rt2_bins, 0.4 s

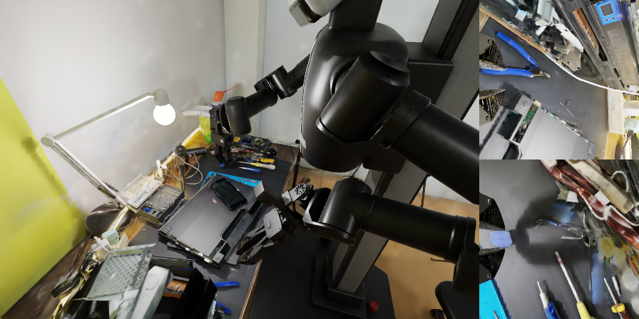R 405 -151 31, 0 -1 -100, -92 40 -1, 19. L 190 303 100, 63 35 -69, 36 -92 -14, 22. Camera 85 662 717, 23 -76 -61, -96 -29 0

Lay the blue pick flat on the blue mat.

0 108 153 128 128 128 149 255 128 128 128 128 128 128 192
